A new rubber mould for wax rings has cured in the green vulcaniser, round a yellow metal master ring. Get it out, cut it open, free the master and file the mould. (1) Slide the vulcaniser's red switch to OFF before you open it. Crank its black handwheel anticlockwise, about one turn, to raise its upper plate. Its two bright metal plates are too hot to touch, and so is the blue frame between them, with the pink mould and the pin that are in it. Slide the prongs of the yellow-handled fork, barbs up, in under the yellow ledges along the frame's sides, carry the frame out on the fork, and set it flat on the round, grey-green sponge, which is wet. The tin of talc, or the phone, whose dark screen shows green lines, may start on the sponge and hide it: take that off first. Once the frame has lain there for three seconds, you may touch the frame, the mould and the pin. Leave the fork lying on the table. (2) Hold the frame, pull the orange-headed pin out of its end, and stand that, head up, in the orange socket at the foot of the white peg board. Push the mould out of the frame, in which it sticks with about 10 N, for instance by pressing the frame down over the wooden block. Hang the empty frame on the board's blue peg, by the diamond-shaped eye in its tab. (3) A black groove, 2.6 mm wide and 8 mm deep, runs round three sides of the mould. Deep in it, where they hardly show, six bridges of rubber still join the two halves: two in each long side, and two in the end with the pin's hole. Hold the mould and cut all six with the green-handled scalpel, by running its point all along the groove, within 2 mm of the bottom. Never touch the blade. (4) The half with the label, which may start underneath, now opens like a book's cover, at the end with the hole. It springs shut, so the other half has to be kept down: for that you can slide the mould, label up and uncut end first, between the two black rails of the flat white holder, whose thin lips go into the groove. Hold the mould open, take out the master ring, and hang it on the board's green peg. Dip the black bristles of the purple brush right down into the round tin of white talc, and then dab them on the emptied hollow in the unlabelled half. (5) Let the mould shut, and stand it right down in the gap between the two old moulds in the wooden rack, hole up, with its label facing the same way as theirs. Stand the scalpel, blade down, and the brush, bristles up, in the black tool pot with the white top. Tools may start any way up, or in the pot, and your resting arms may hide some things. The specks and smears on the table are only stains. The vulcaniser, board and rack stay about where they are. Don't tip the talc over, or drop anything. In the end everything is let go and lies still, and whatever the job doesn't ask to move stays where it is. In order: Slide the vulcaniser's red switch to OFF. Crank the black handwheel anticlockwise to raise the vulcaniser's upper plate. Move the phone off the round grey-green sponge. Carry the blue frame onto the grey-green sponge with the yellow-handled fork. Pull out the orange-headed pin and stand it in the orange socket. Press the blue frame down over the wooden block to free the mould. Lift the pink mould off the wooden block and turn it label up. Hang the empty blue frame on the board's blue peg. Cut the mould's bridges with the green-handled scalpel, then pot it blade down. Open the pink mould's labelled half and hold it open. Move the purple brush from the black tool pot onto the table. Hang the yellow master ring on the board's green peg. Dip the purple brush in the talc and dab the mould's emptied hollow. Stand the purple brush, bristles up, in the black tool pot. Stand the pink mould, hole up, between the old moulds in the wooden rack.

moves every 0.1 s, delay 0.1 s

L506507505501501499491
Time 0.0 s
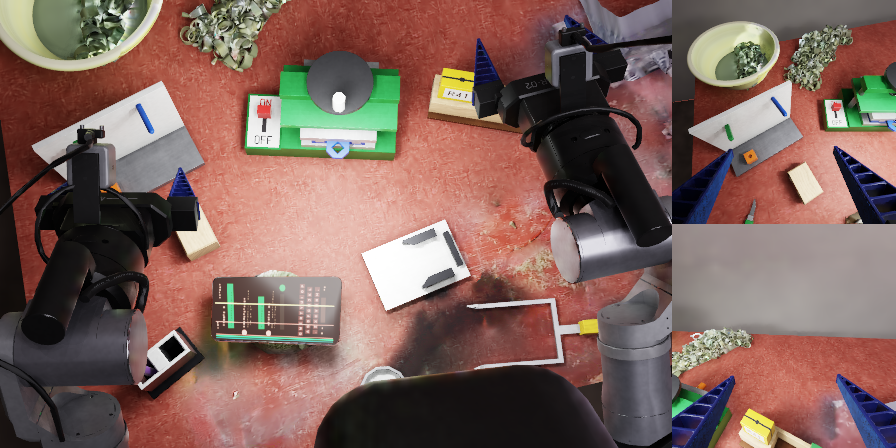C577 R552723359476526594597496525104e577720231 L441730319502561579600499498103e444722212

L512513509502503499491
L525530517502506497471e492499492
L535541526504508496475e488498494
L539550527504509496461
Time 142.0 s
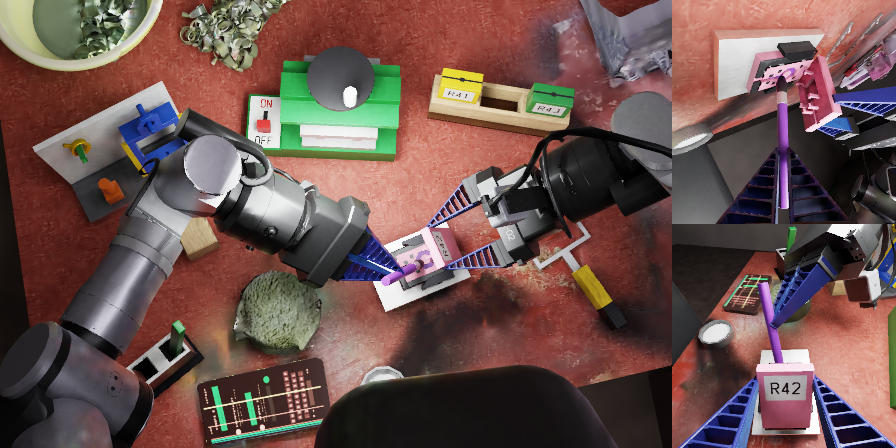C577 R529759301418548467463500593054e602685271 L518756292581553474555449566010e435701255

R501503500 L470469490503501499490
R501503500 L455462485504502499490
R500503500501500497490 L445466491514505502490
R500503500501500495490 L446470499524508504490
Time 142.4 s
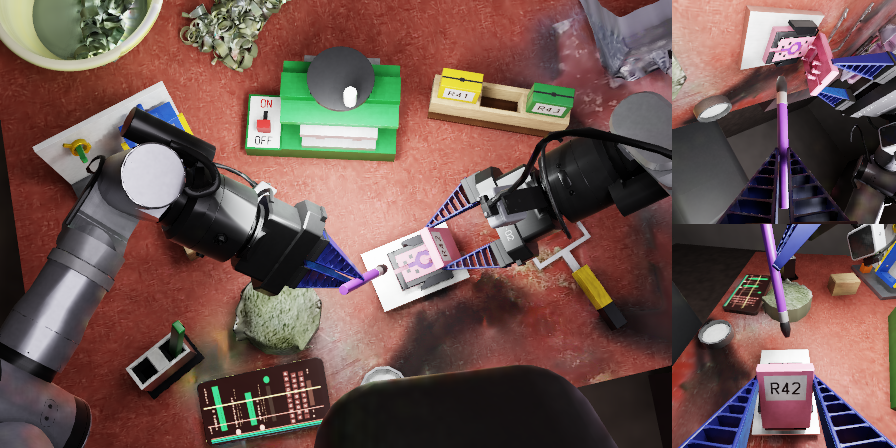C577 R528760301419549468463500593054e603685271 L503744288580555476556446562010e421698249

R498502498503499492490 L446477501527509505490
R496504497504500490490 L447483500527509506490e468485472
R494504496505499489490 L447492499526509507490e473488470
R494505496505499488490 L447498499525510507490
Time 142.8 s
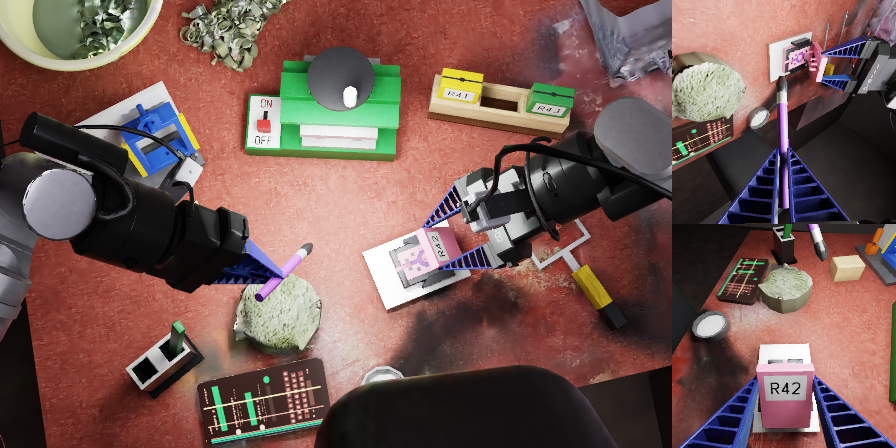C577 R527761301425560470463500593054e605680272 L480737288572569490568433530010e405690238

R494504496505499488490 L447504498524509509490
R495505496505499488490e498479511 L448506498525509510490
R495505496505499488490e494479513 L450516496524508511490
R496506497505499488490 L451525496523507512490
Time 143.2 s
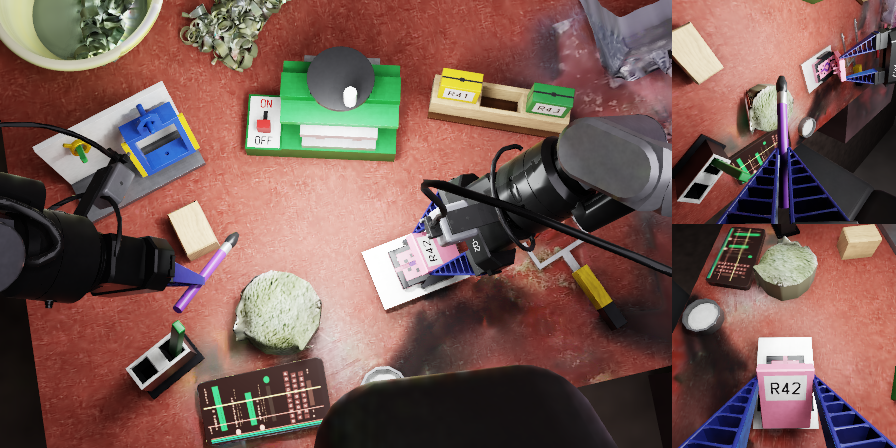C577 R525763300438574475464501593054e605673275 L457740288561579509579439495010e396684223

R496506497505499488490 L452529494523507513490e495500450
R496507497505499488490 L452529494524506513490e501503448
R496507497505498488490 L455535493523504513490
R497507498505498488490 L455541492522503514490
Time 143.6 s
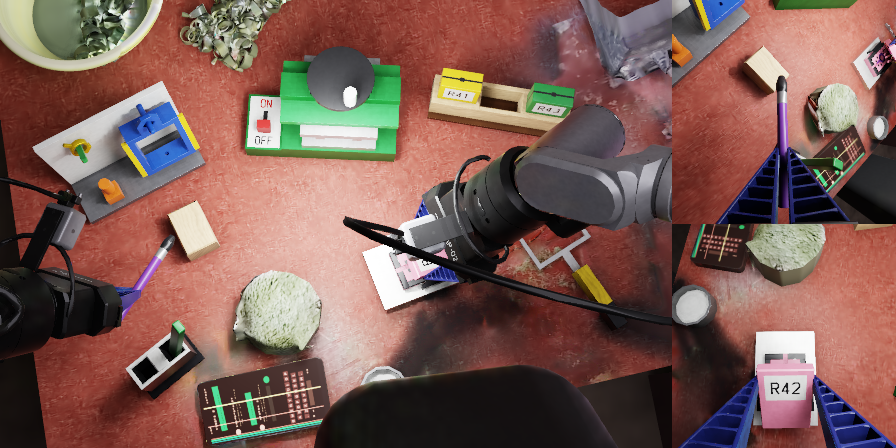C577 R523766299452586480464501593054e600666281 L436752287546582533588464468010e394684203

R497507499506499488490 L458544491522502513490
R497507499506499488490 L457546491521501513490
R497507499505499488490 L469535492515500509490
R498508499505499488490 L479523494509499505490e517514485
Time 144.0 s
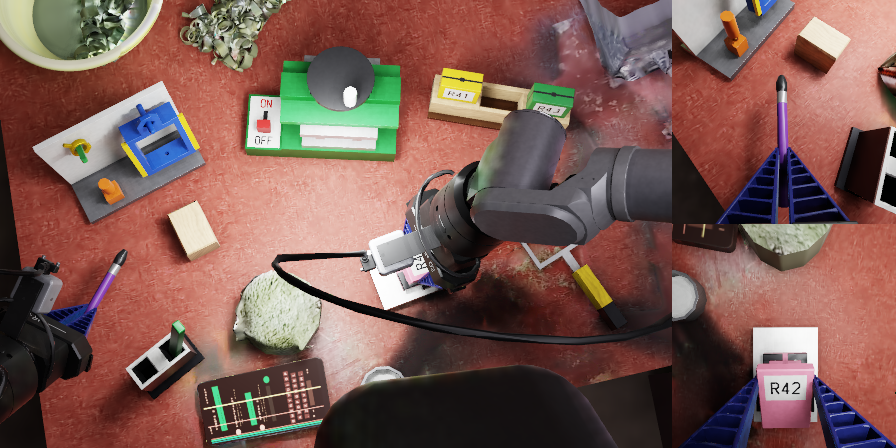C577 R522769298469594487464501593054e591662286 L419770284532576557590494457010e402689186

R499508500505499488490 L491509499505499502490
R499508500505499488490 L496501500
R500508502505499488490 L500497502
R501508503505499488490 L501498502
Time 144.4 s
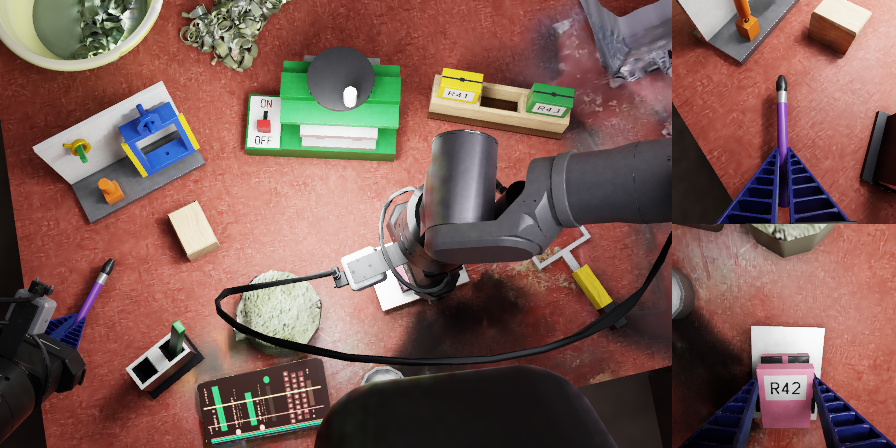C577 R521771297486599493463501593054e580662289 L415775283529574561590500457010e405692182

R501506503504499491490e484511501 L501498502
R501504503503500495490e493512499 L500498502e495495502
R501503502 L500498502e495495503
R501502502
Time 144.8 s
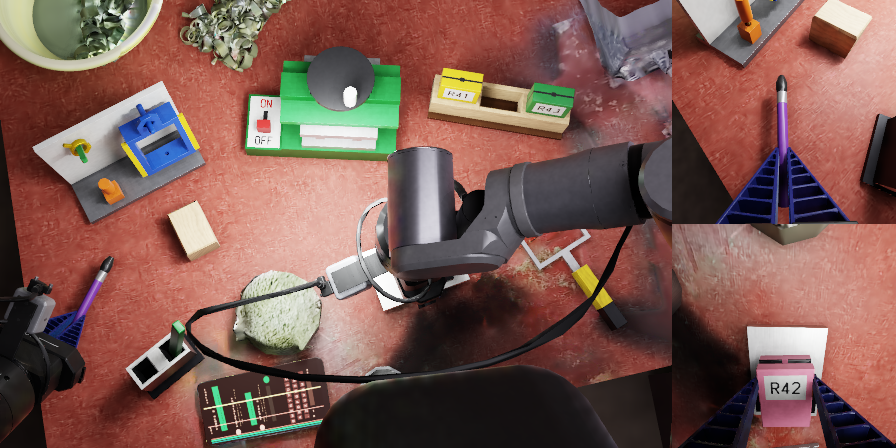C577 R521773297497600497463501593054e573665290 L415774283529573562591500458010e405692182

R501502502
R501502502
R501502502
R501501502
R501501502
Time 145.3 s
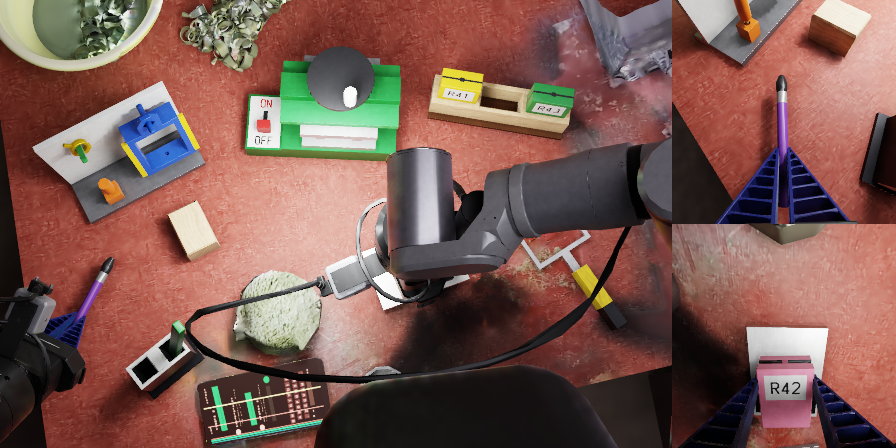C577 R521773298497600498463501593054e573665290 L415774283529573562590500457010e405691182

hold
hold
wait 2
R499500499 L501504500
R497500498 L501507500
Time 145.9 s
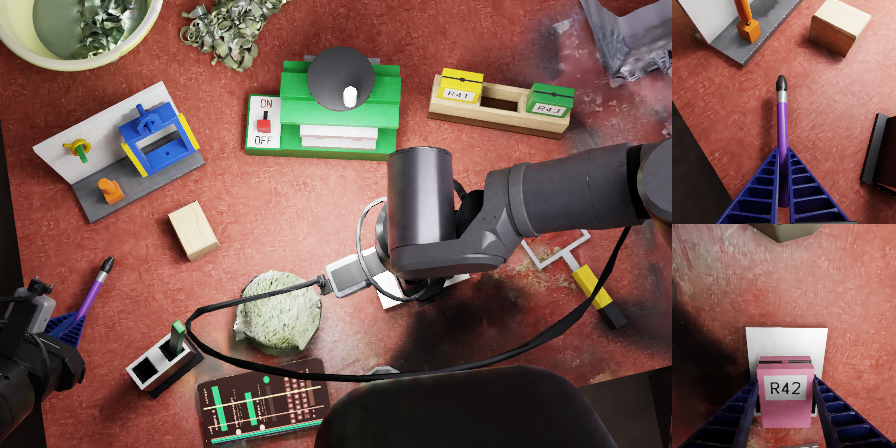C577 R521774298497600498463501593054e573665290 L415774283529573562590500457011e405692183

R492500497 L500511499
R488499495 L500513499
R482499492 L500511499
R479499491 L500506500
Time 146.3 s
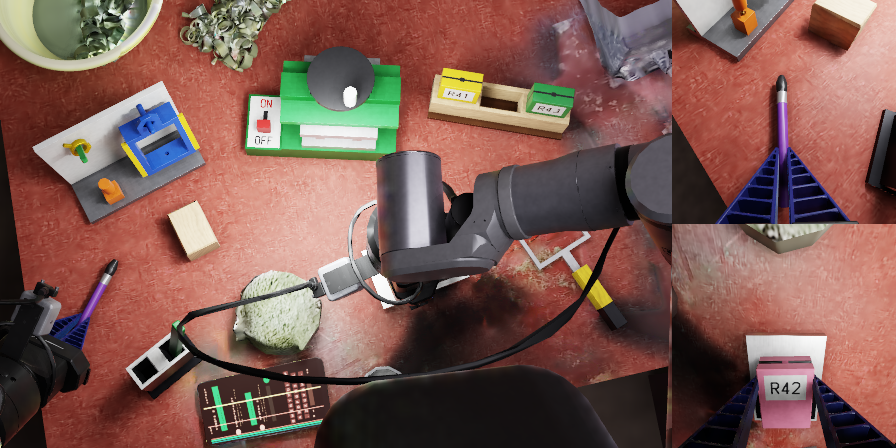C577 R518774297497600498463501593054e570666290 L416778283529573562590500457011e406693183

R478499491 L500503500501499500531
R479499491 L500502500501499500531
R483497493 L500502498500500500523e494494502
R487496494 L499501498499500500505e493492503
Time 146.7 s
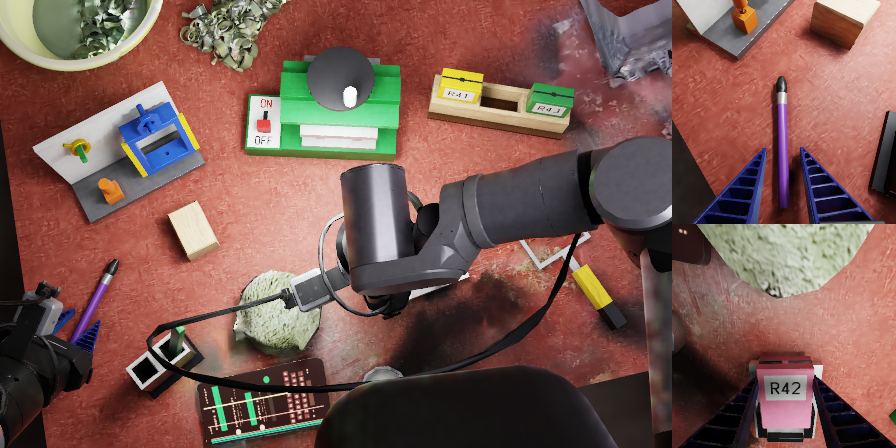C577 R510774294497600498463500593054e564667290 L416779283529572563591500458038e406694183

R493480497497501505490 L498502498
R497465498494503510490
R502468501491505517490 L498490498
R503479498488506523490 L497481494
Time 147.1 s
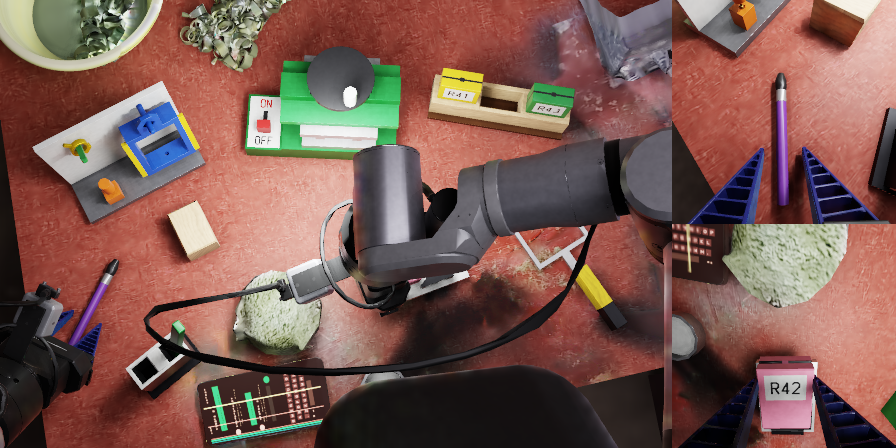C577 R508765294486599492465502594054e571664290 L416779283529573562591500458041e404692184

R506489498491507519490 L498484496496500502500
R503492498495506514490 L501491500490500504500
R500493496496504513490 L504492504489501505500e484487519
R502493498496504514490 L504491505490502505500
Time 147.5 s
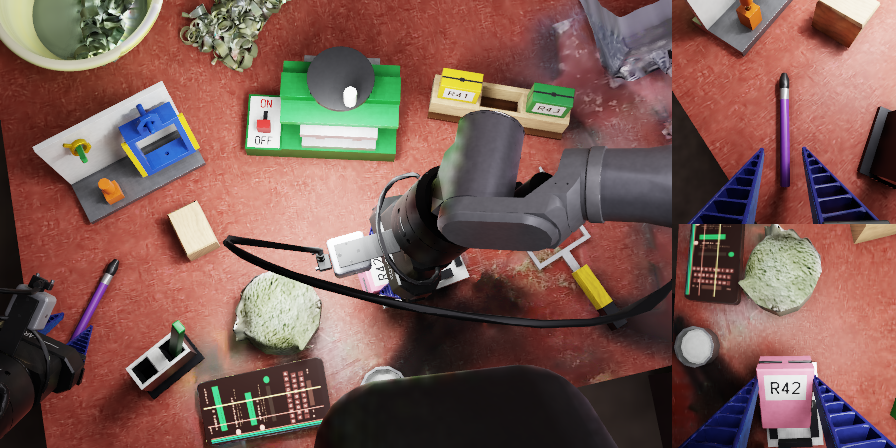C577 R510760294461591484472504596054e590664286 L414774282525580555591500459041e400687186

R503492499497508519490 L505494506484502508500
R504492500498512524490 L506495510478501511500
R506494498499514524490 L508493515477502512500
R506495499501515523490 L507494515476502512500
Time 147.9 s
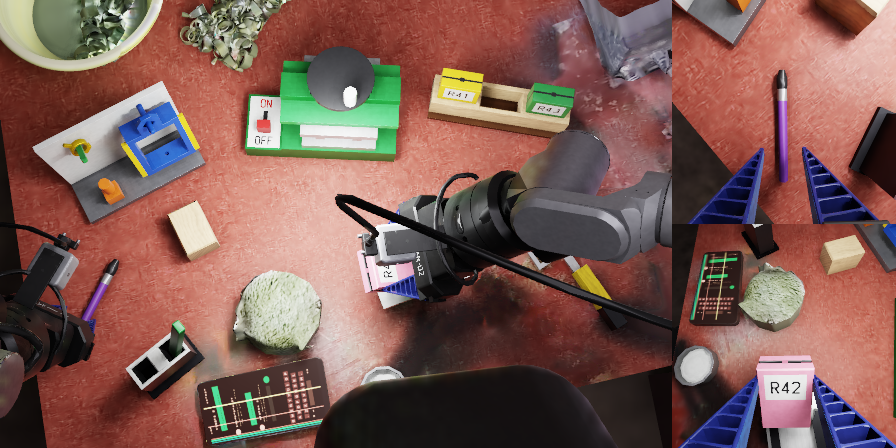C577 R511758295434575489484500599054e606670275 L416772283514594530591499458041e396687203

R504496499502516523490 L505495515477501512500
R505497500502518522490 L505495514478501512500
R505499500501516516490 L502497510485500508500
R502498500501513512490 L500498506493499504500
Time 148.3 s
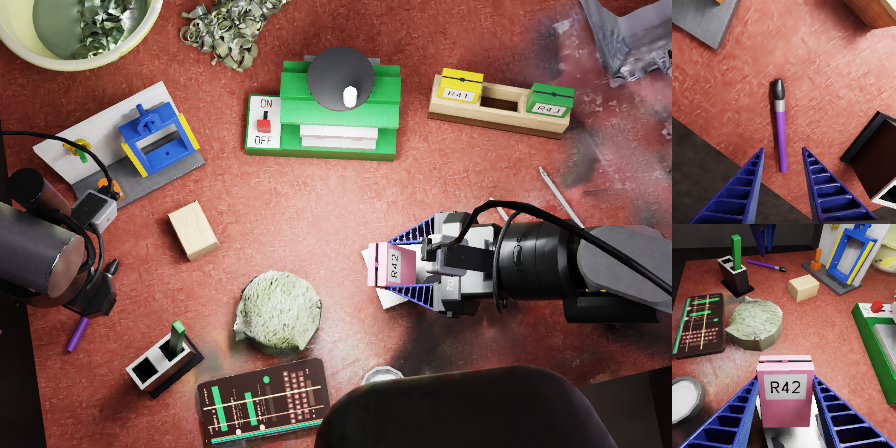C577 R514757295414551509507494600054e618681256 L419770288499600498590500457041e401691230

R500496501502511511490 L496500501495499503500
R501497500501511511490 L498500502496500503500
R503498502502516514490 L498500501e499491509
R505499503504520517490 Le495489504
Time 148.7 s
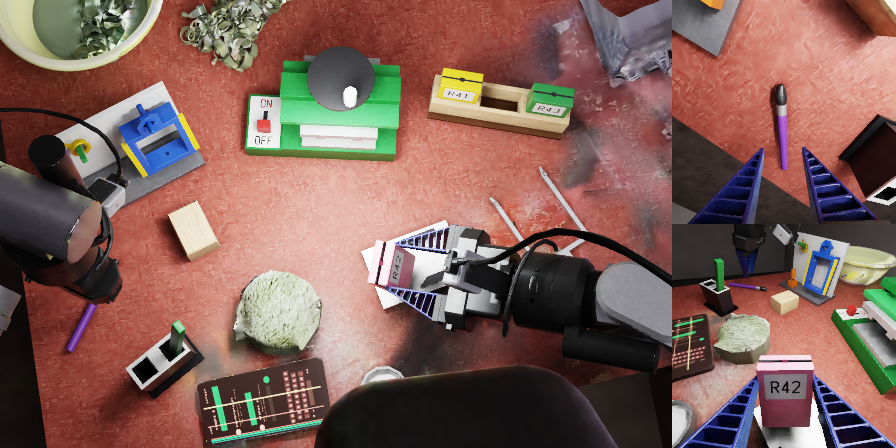C577 R514756296410535526525493597054e618693238 L419770289496600491590500457041e405691238

R508502503503522517490 L495500499
R509502505502523516490 L497500500
R507501504502517512490 L497500500
R506500503501511508490 L498500500
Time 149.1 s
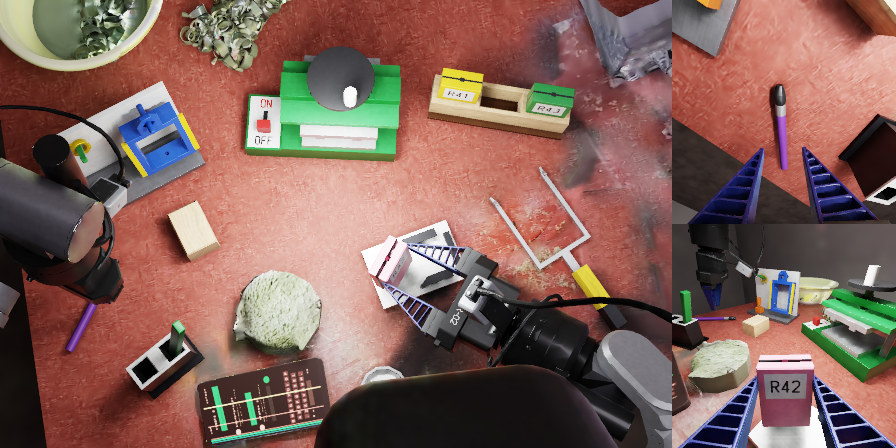C577 R516757296416513552552496585054e605708211 L419770289495599491590500457041e404688239

R504498503500506504490 Le496493502
R501498501 Le497493502
R500497502
R500496502
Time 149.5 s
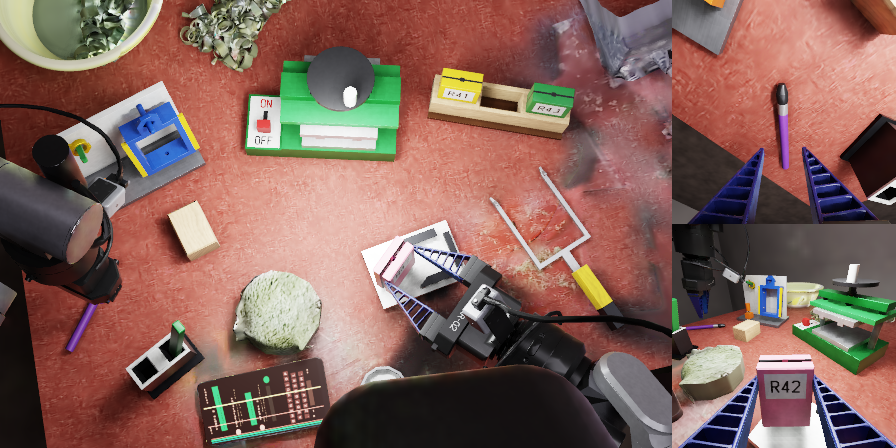C577 R517758297419510558559499581054e599711204 L418770289495599491590501457041e403687239

R500496502
R500496502
R500497502
R500498501
hold
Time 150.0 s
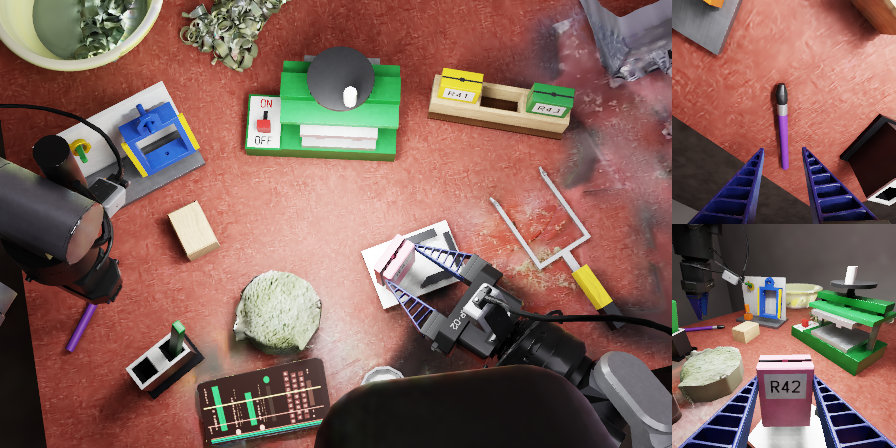C577 R517757297420509559559499581054e598711204 L419770289495599491590501457041e403687239

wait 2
R501502499502500502490 L500505500
R502505498503500504490 L500511500
R505513497502500505490 L501519499
R505516497502500505490 L501525498
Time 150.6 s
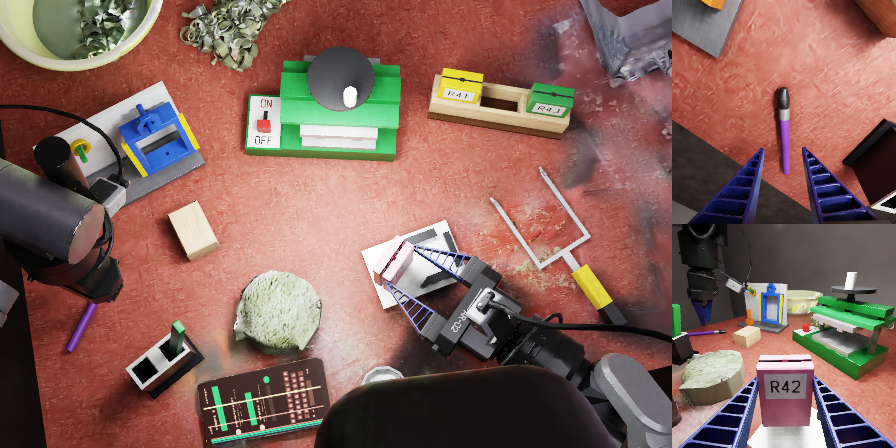C577 R517758296419503558558499581054e595713204 L418773290495599491590501457041e404688240

R504513499 L501520497
R502509500 L500513497
R501503500500501500522 L500506498499501499460
R501502500500500500522 L501503498499501499460
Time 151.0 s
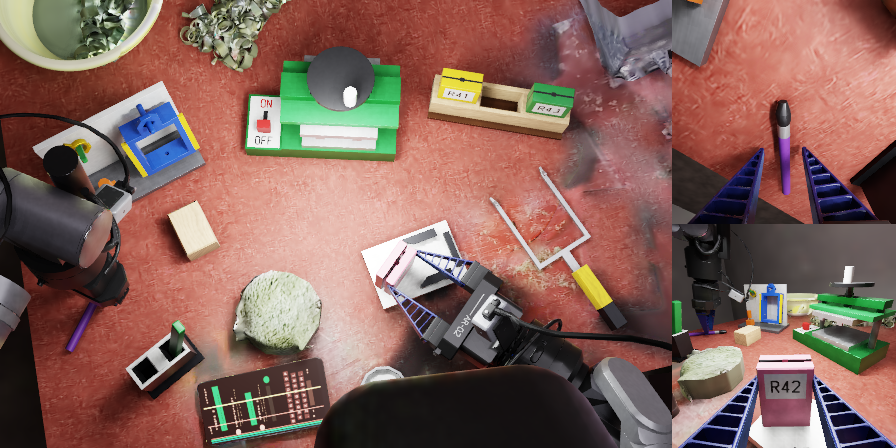C577 R518761296419499559559500581055e591715205 L418779290495599491590501457033e406690240

R501502499500500499518 L501501499500500500474
R501503500 L501501500500500500490
R501503499 L501501500500500500491
R501502499 L501501499500500499491
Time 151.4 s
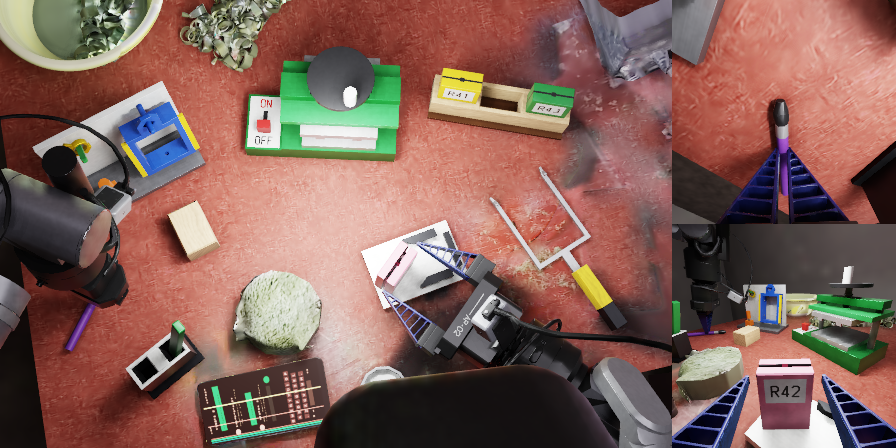C577 R518761296419499559559500581074e591715205 L418780289495599490590500457010e406691240

hold
R504495496500499499500 L501492499
R508488493500497498500 L501482499
R505485495499489492500 L501472499510501498491
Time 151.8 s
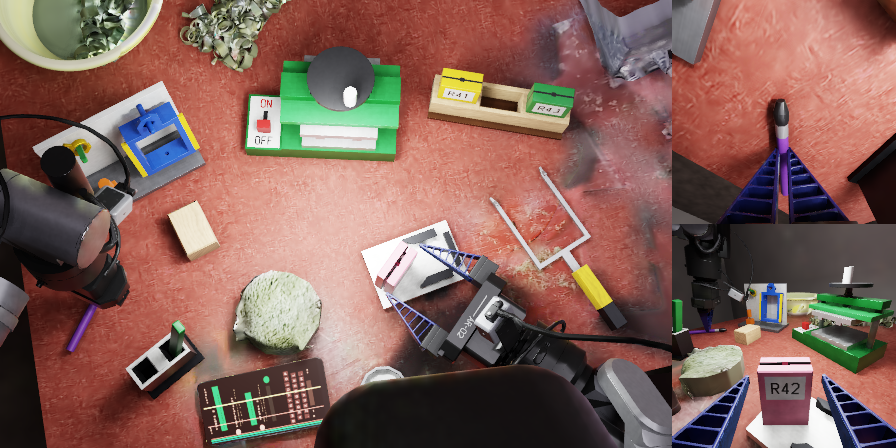C577 R519760295418501558558499582074e594713206 L419778289496599490590499457010e404689237

R501487498499482486500 L504468497520502495491
R497486501501479484500 L506472491523503493491
R495488500501478484500 L508477491524503492491
R496489500501478484500 L507479490525503492491
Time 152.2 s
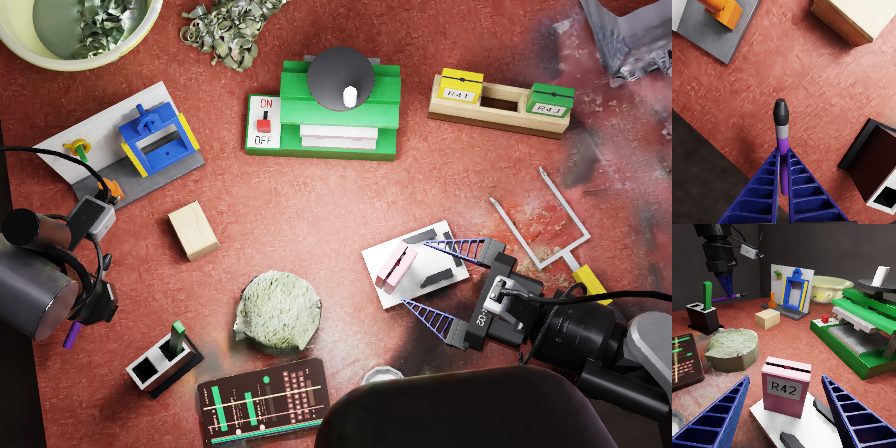C577 R521756294409519536535492593074e611704218 L421766289504598519590505456010e394681221

R496489501501478484500 L507479488525503492491
R496492500501482487495e515468552 L506483488518502494491
R497493500502487491495e507475538 L504489489512501496491
R498496499501489492500 L503489494512500496491
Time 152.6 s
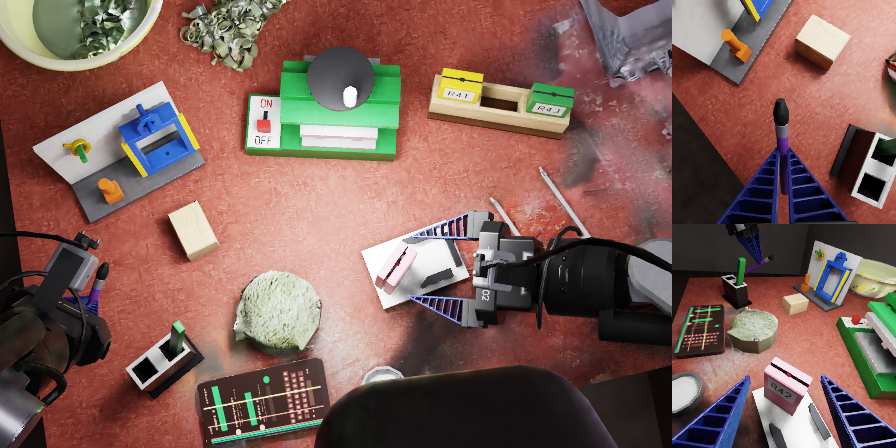C577 R520753295408539511506486599071e620691240 L423759286514586549589510456010e390669199

R498496499501489491500 L503490493512500495491
R498494500502485487500 L506485491517500492491
R497493500503480484500 L507481489522500490491
R497492503505479483500 L507481485523499489491
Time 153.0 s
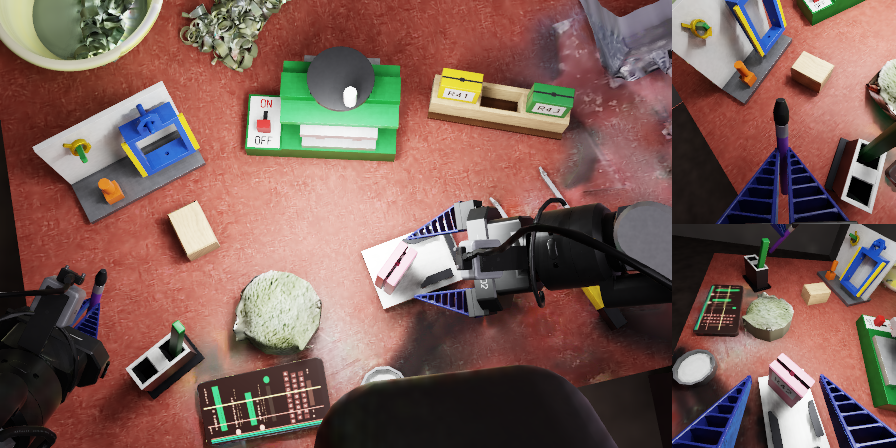C577 R520752294416554494484486598070e620682253 L426752284523570568590512457010e393667184

R499494503506480482500 L506481485522499489491
R499494503506480483494 L508482482522499488491
R498494503506479483494 L510484479522499487490
R498497505507480483494 L515489473519499485490
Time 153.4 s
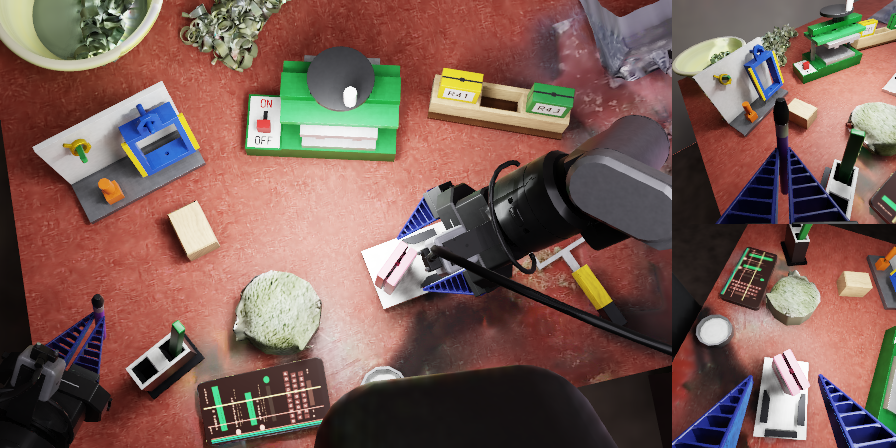C577 R520750295438574477452487587066e611675269 L431742278532536588592510462010e401668170

R498498505508480483500 L519490468517500485490
R498502505507481483500 L517496473509501489490
R497505507507482484500 L513503480502501494490
R498509507504487488500 L507502490
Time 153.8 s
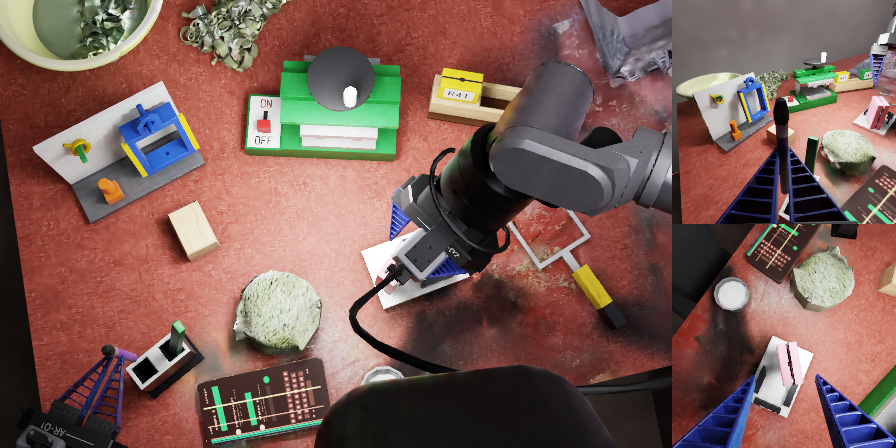C577 R520750297466590472427494568062e598670281 L438739267537512592593501463010e405672166

R498510506501491492500e473490514 L502502496
R500507504500496496500e485490509
R500502502
hold
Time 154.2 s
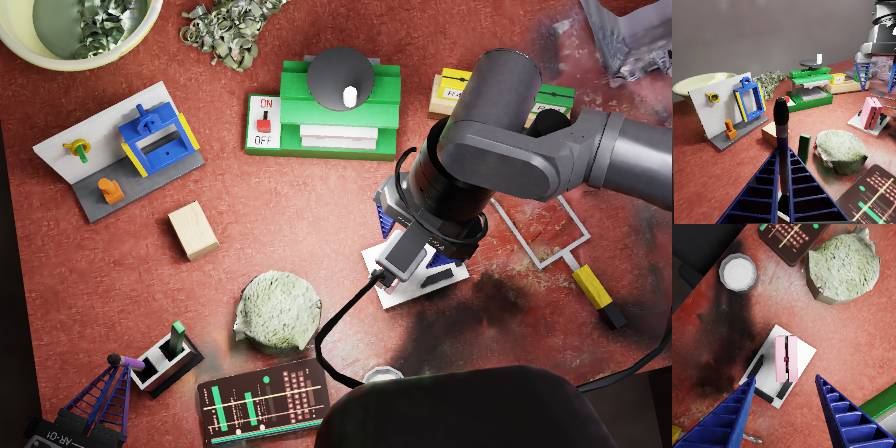C577 R519753299478593471419500559062e589668286 L439739266537511592593500463010e406673165

hold
hold
R497506498 L500502500
R495511497500499500500 L500504500
R495518494 L500508500501500499490
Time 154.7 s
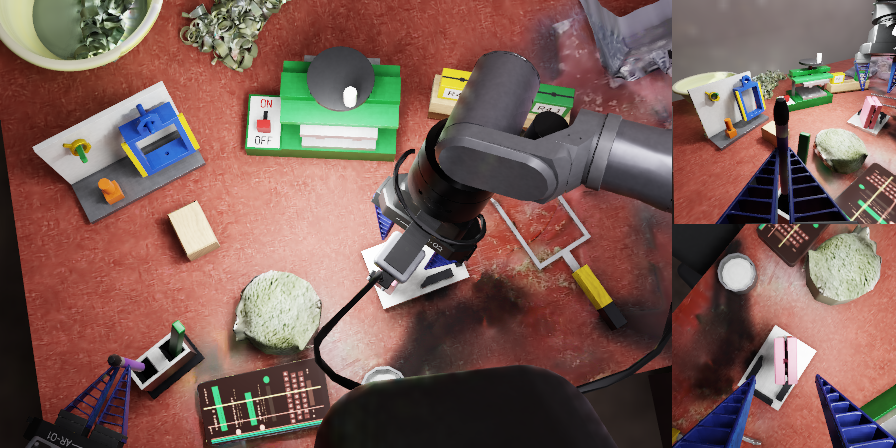C577 R519754298478593471419499559062e588668286 L439740265537511592593500463010e406673165

R495522493 L500512500
R496518494e493502502 L500515500
R498511496e495498502 L500516501
R500504500500500499460 L500522501
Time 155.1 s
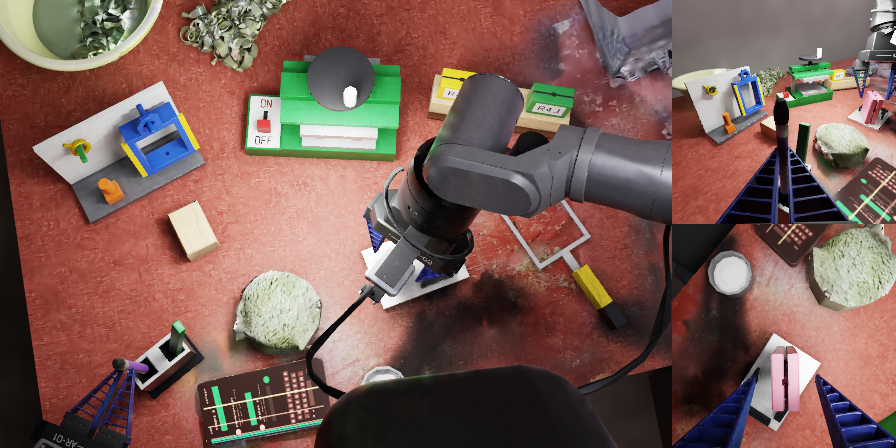C577 R517762296478593470419500558062e586671286 L439745265537510592593500463010e407678167

R500502499500500500460 L500528501501500499490
R500501500500500500460 L499528501502500498490
R500500500500500500471 L498525501502500498490
R500500499500499500474 L498516500501500498490
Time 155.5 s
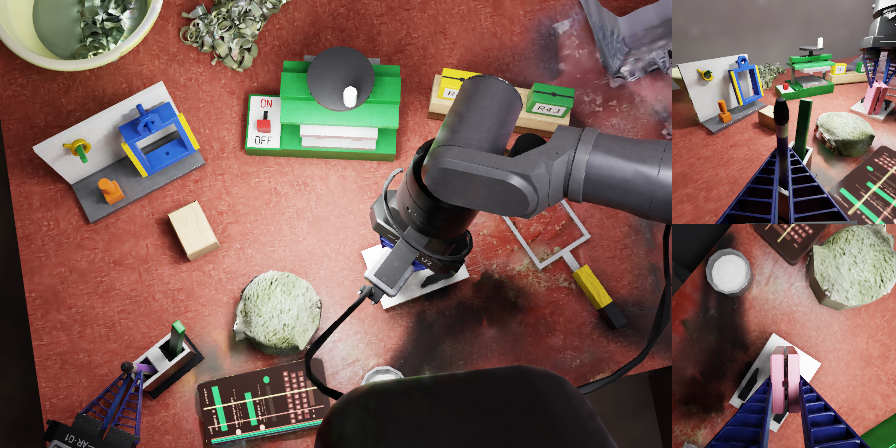C577 R517762296478593470419500558026e585671286 L439755265537508592593498463010e410687170

R500501499500499500474 L499509500501500498490
R500501499500500500474 L500503501501500499530
L500501502501500500530
L500500501500500500523
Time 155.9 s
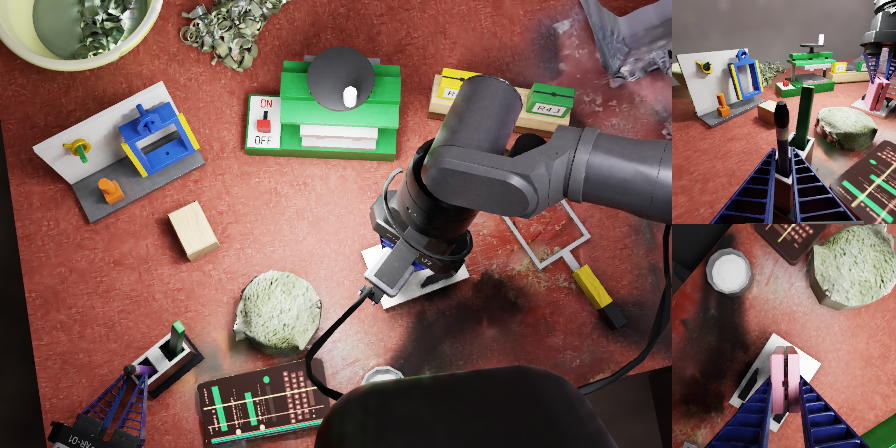C577 R517762296478593470419500558026e585671286 L439759264537506593593497463026e411691172

L500500501500500500505
hold
hold
hold
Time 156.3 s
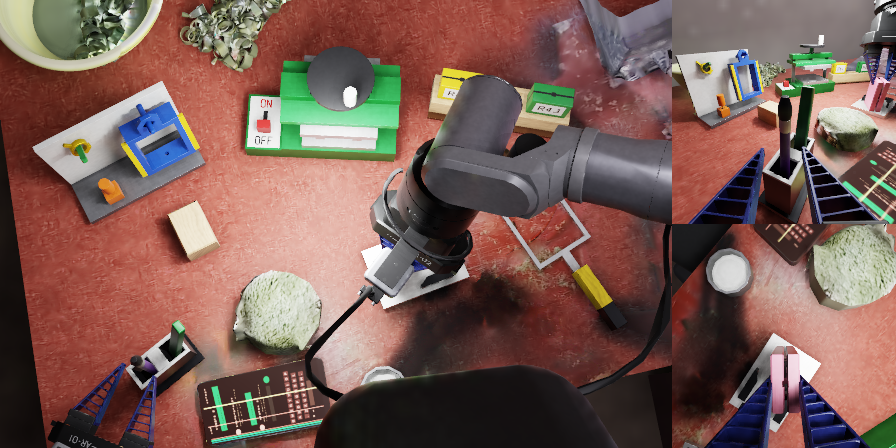C577 R517762296478593470419500558026e585671286 L439759265537506593593497463040e411691172

R500494500 L496499492
R500487500 L493499484
R501477503500501500490 L489497473
R501473506500503500490 L487494468
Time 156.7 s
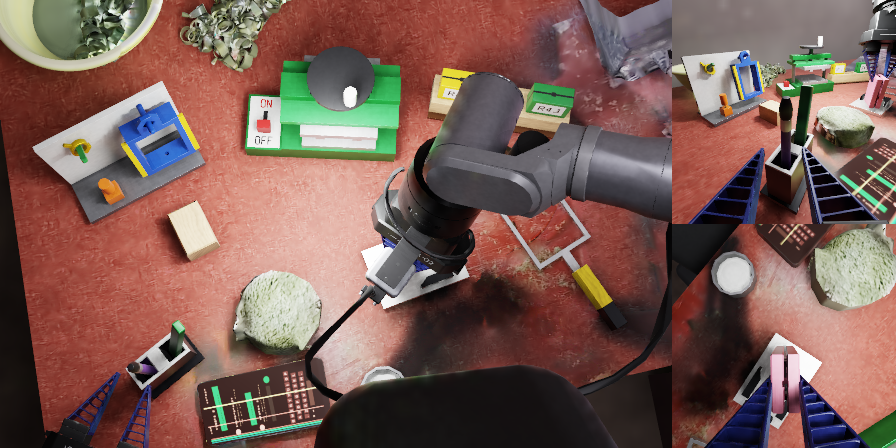C577 R517759296479593470419500558026e586669286 L437758260537505593593498463040e411690171

R513477525500512501490 L488488472
R524482541499520501490e516482497 L490481479
R533486553499526500490e515483497 L494482487
R533486555499527501490 L497488492
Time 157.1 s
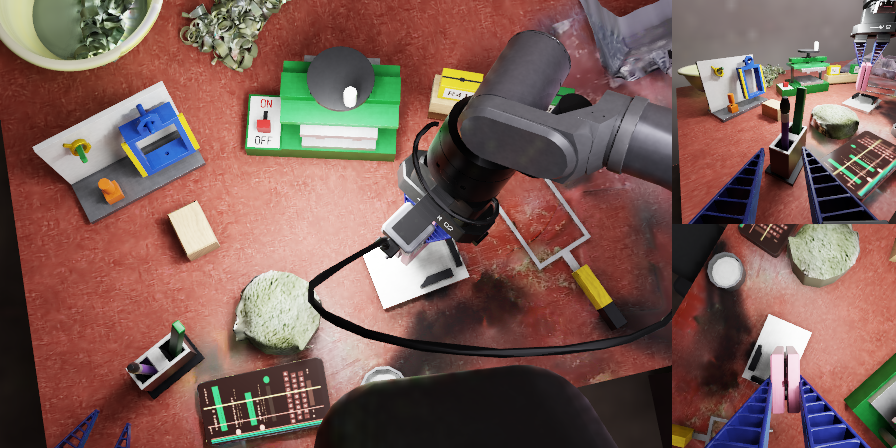C577 R524751307473592473432501574026e591663286 L433752250537506593593497463040e409683167

R534486555499529501490 L498493497
R533485554500529500490 L499497499
R533486553501528500490
R533485554502528500490
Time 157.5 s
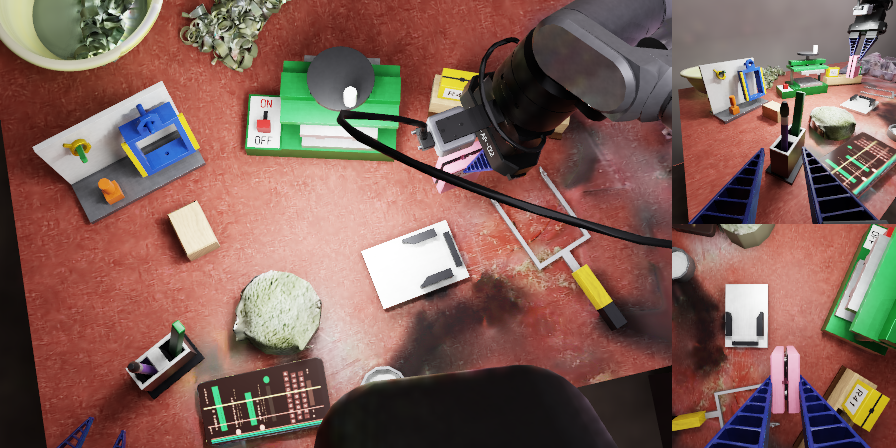C577 R538746328464592485467502594026e594660285 L432750249537506593593497463040e409680166

R533485553502528499490
R532484552502528499490
R525488542502522500490
R520491533501517499490e482495507
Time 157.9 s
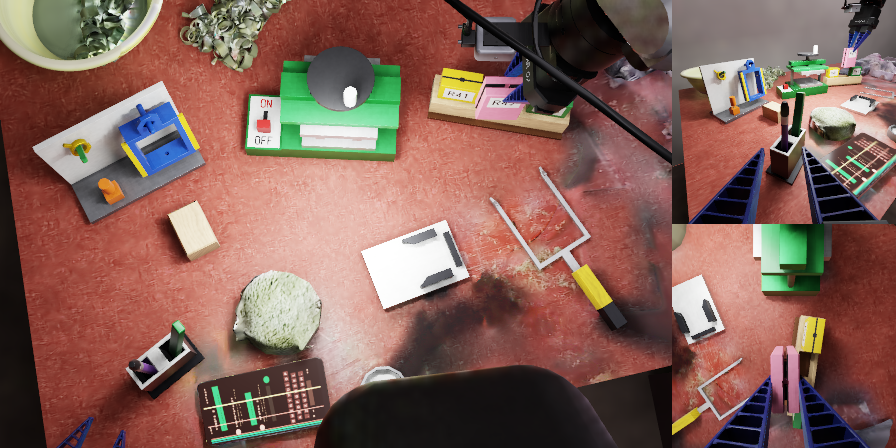C577 R551741349463593502506500600026e591659286 L432750249537506593593497463040e409680166

R509503518500510500490e485500506
R505513508501504499490
R502524501
R500529501
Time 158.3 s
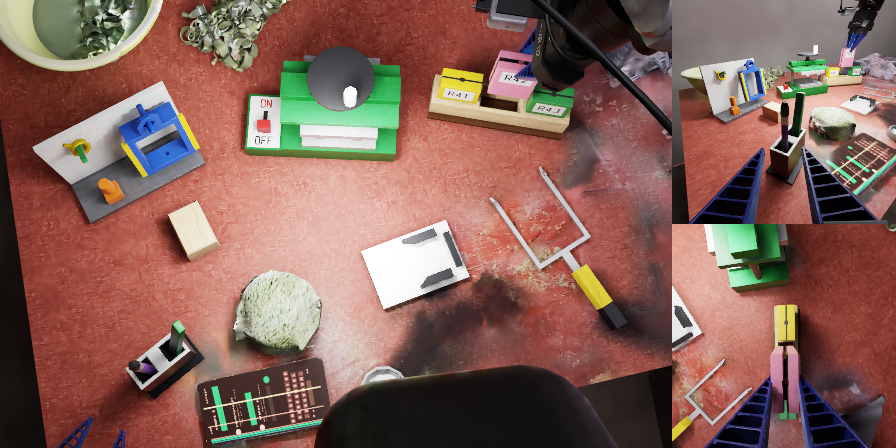C577 R555744355464593507518500598026e586660288 L432750249537506593593497463040e409680166

R501523501
R501514502
R500505503
hold
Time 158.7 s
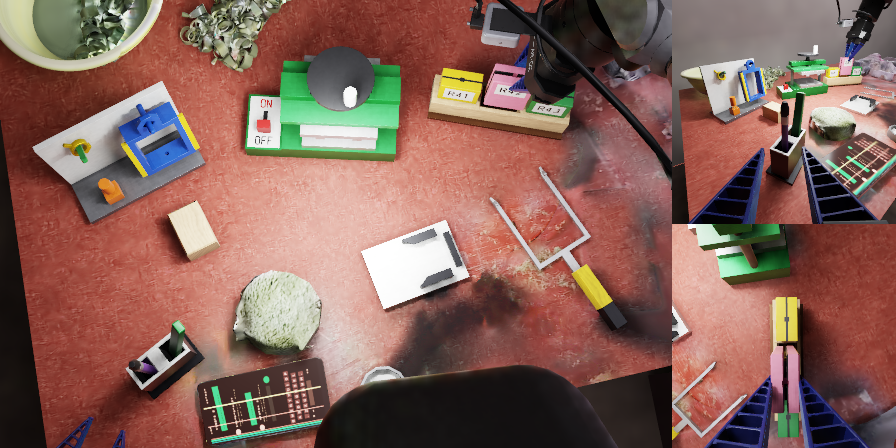C577 R555752355465593506518500598026e582665288 L432750249537506593593497463040e409680166

R500498502
R499498502
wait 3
R500502501501500501490
R500505502502500501490
R500508499
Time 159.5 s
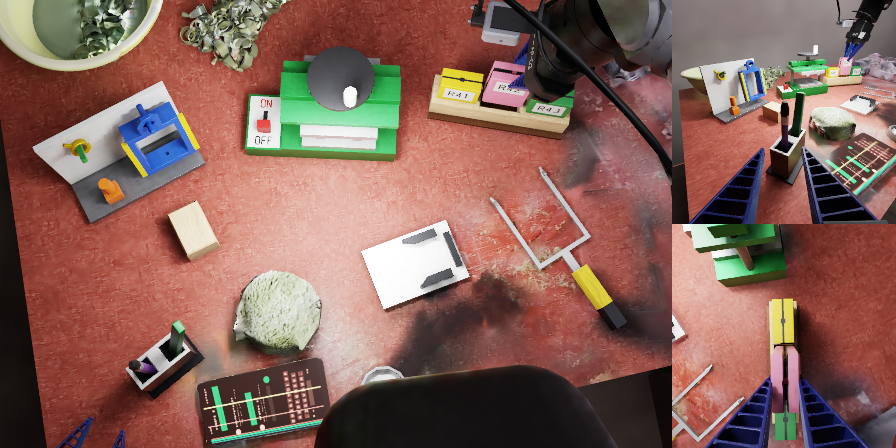C577 R555753356464593508518499598026e582666288 L432750249537506593593497463040e409680166

R499508498
R499506498
R499505499e503501499
R499504499501500499490
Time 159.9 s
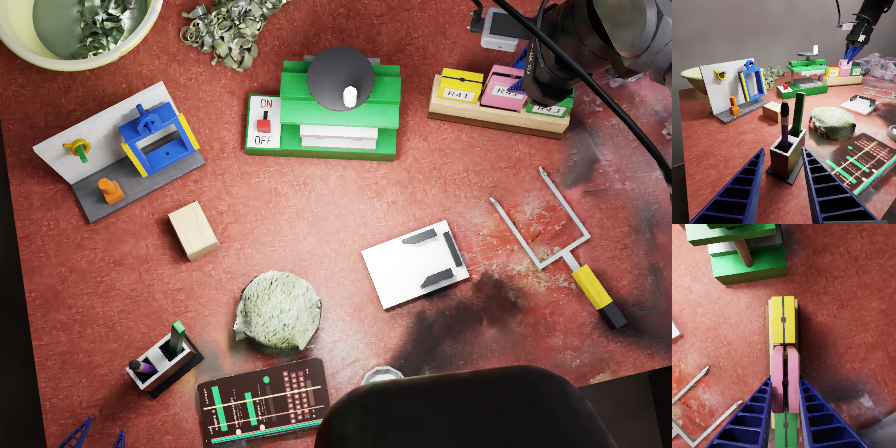C577 R555755356463593509518498598026e582667288 L432750249537506593593497463040e409680166

R500504499e505500499
R500503498
R501503498
R501503498
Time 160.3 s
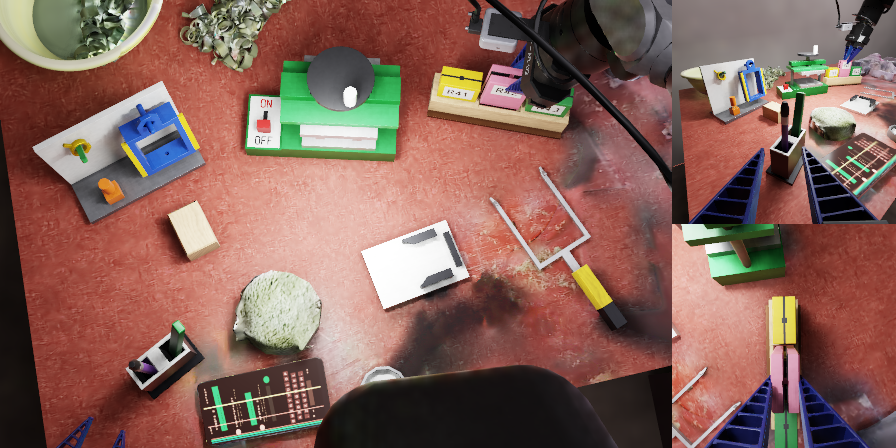C577 R554755356464593510518497598026e583667288 L432750249537506593593497463040e409680166

R501503498
hold
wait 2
R500502500
R500504500
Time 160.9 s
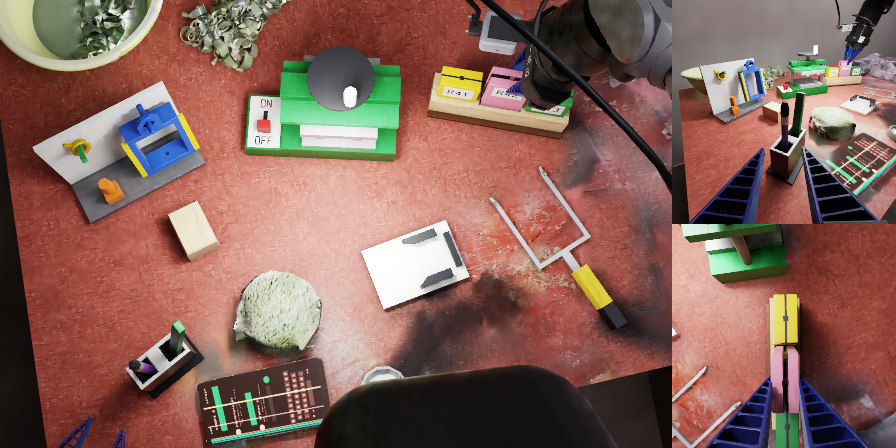C577 R555756356464593509518497598026e583667288 L432750249537506593593497463040e409680166

R500510500
R500514501501501501490
R500513501
R500511501
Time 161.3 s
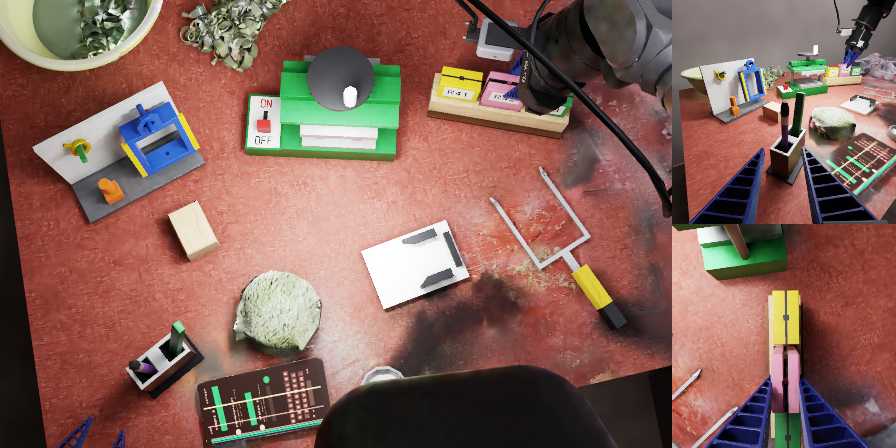C577 R555761356464593510518497598026e581670288 L432750249537506593593497463040e409680166

R499507501
R500504500
R500501500500501500524
R499500500500500500524
